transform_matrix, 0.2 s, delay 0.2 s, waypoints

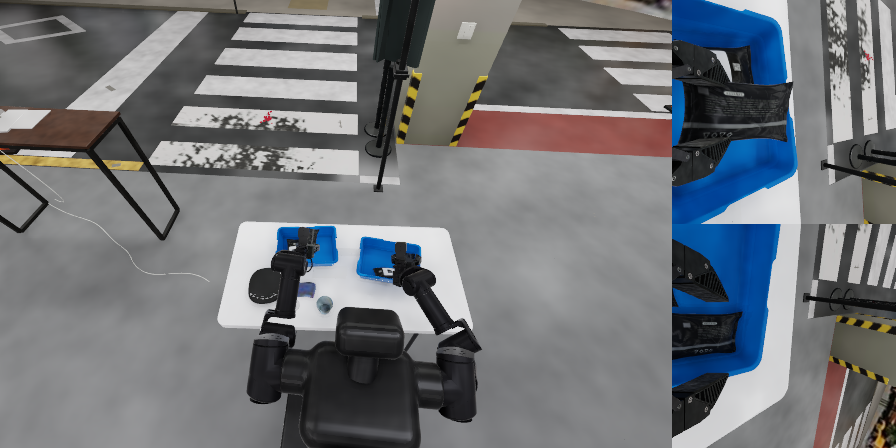R 629 -265 114, 75 -29 -60, -15 -95 27, 85. L 638 235 126, 68 4 -73, 0 -100 -5, 56. Camera -122 71 1285, 62 2 -79, 8 -100 3
right matrix: 0.646 -0.148 0.749 0.629 0.116 -0.951 -0.287 -0.265 0.755 0.272 -0.597 0.114; gripper: 0.085
left matrix: 0.731 0.002 0.682 0.638 -0.034 -0.999 0.040 0.235 0.682 -0.052 -0.730 0.126; gripper: 0.056

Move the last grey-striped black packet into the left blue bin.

right matrix: 0.673 -0.285 0.682 0.643 -0.020 -0.929 -0.369 -0.285 0.739 0.234 -0.631 0.106
left matrix: 0.760 0.128 0.637 0.650 0.099 -0.992 0.082 0.247 0.643 0.000 -0.766 0.114; gripper: 0.017
